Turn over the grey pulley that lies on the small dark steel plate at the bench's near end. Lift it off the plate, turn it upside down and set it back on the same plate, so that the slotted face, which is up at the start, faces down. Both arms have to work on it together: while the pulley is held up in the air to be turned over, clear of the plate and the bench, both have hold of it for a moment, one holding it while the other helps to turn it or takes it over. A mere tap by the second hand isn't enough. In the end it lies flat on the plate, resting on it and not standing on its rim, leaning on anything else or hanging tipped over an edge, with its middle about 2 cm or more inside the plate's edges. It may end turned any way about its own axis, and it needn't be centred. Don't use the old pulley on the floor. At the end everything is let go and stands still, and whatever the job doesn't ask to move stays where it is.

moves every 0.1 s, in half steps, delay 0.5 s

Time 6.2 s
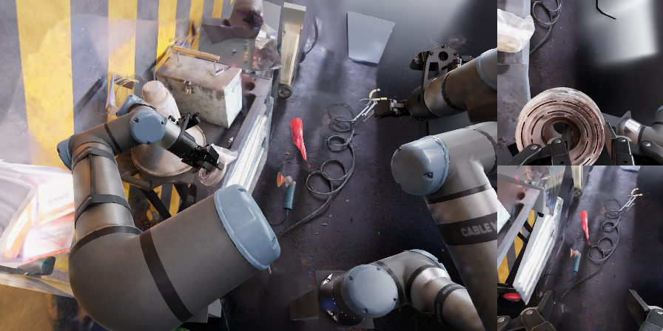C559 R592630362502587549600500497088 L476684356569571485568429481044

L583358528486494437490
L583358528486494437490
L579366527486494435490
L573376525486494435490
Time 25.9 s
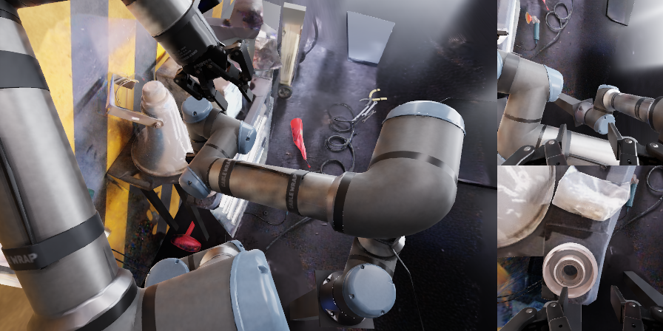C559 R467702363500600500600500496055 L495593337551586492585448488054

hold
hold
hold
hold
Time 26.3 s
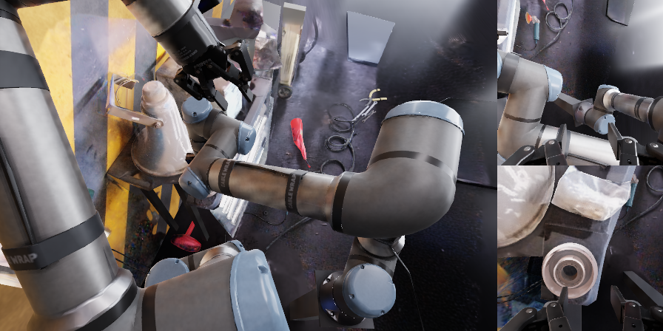C559 R467703363500600500600500496055 L495593337551586492585448488054

hold
hold
hold
hold
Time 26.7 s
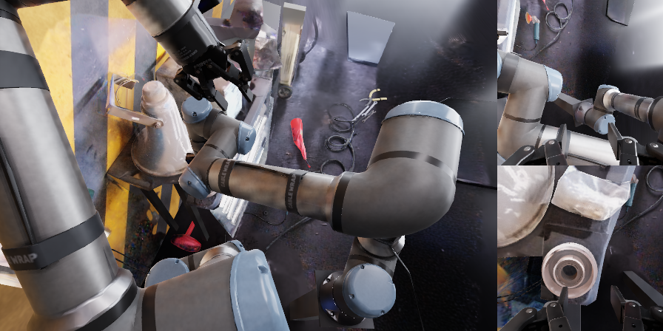C559 R467703363501600499600499496055 L495593337551586492585448488054

hold
hold
hold
hold
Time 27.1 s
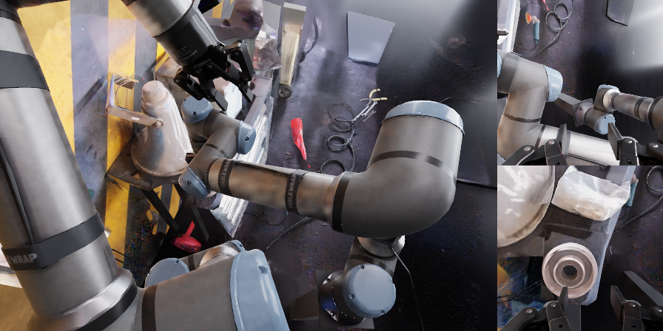C559 R467703363500600500600499496055 L495593337551586492585448488054

done
